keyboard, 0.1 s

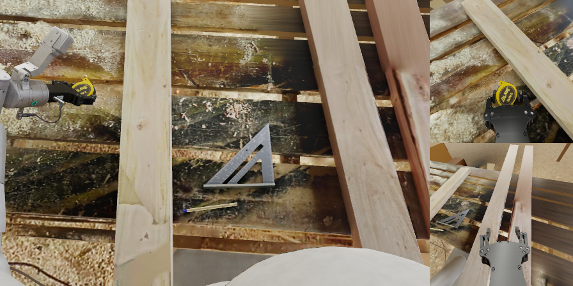R 501 578 208, -29 59 76, 94 3 33, 71. L -340 741 415, 29 83 47, 85 0 -52, 56. Camera 845, 0 94 35, 100 0 0

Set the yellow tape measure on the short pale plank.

L> d27 w3 e2 x41
